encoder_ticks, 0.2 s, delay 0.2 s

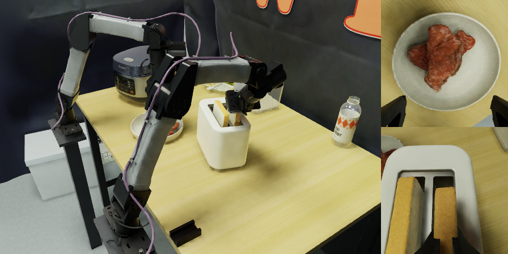R joints 3 118 106 -60 -44 -60, 451 -177 192, 20 70 -69, 95 -31 -5, 7. L joints -36 115 105 -78 2 11, 313 82 148, 0 -4 -100, -73 -69 3, 79. Camera -150 -873 697, 44 72 -54, 85 -53 0
2079,3385,3254,1368,1549,1361,7,1641,3355,3242,1156,2071,2171,79

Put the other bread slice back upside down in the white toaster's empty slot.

2079,3362,3218,1408,1551,1359,4,1637,3366,3228,1161,2046,2174,80
